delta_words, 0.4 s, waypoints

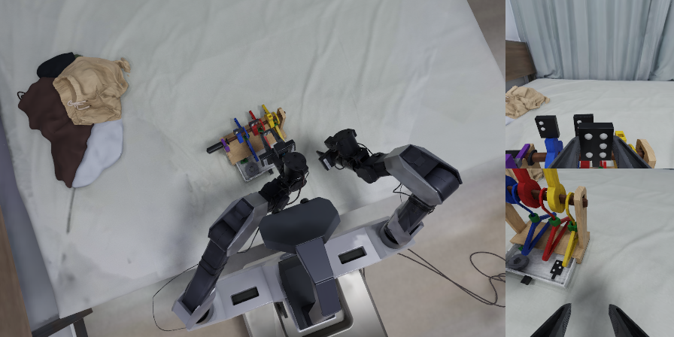R 238 1126 237, -36 84 40, 74 0 67, 37. L 46 1029 260, -42 34 84, 90 1 44, 29. Camera 1302, 0 99 15, 100 0 0

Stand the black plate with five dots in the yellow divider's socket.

R right 0 tipaway 0 L right 12 down 1 away 53 tipaway 0 close 29
